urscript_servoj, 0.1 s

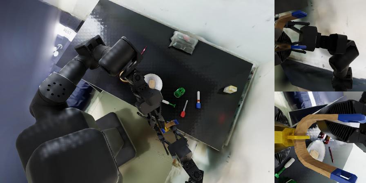R joints -20 -63 23 -137 -42 35 50, 325 -56 120, 0 86 -51, 100 3 5, 40. L joints -45 40 -23 -140 79 72 -18, 295 -47 218, -1 -90 -43, -100 -3 9, 6. Camera 228 19 808, 11 19 -98, 87 -49 0
servoj([-0.3548, -1.1024, 0.4047, -2.3934, -0.7385, 0.6087, 0.8669]) # right
rq_move(148) # right
servoj([-0.7801, 0.6903, -0.3985, -2.4438, 1.3822, 1.2584, -0.3164]) # left
rq_move(239) # left

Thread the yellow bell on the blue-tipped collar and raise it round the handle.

servoj([-0.3581, -1.1026, 0.4021, -2.3934, -0.7602, 0.6320, 0.8648]) # right
rq_move(255) # right
servoj([-0.7519, 0.7485, -0.4294, -2.5317, 1.2518, 1.1730, -0.3672]) # left
rq_move(255) # left
